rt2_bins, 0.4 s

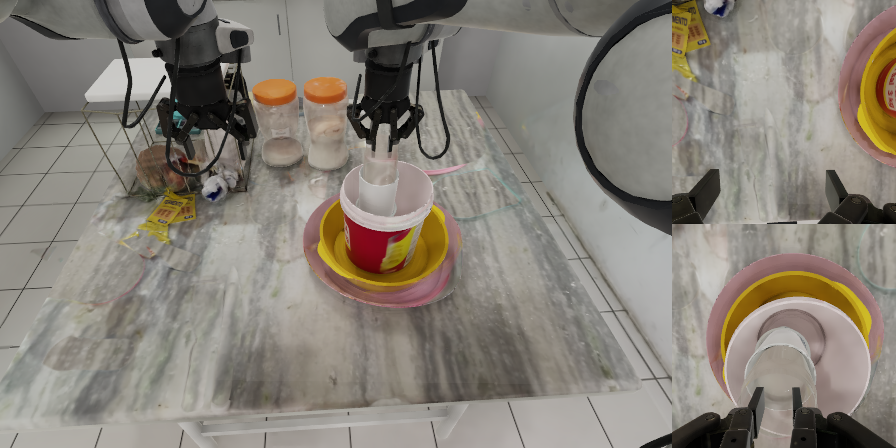R 608 -70 292, -2 0 -100, 0 -100 0, 26. L 540 219 322, 0 0 -100, 0 -100 0, 88. Camera -4 0 717, 70 2 -72, 2 -100 -1

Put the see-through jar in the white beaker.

0 128 128 120 128 129 128 62 128 128 128 128 128 128 0
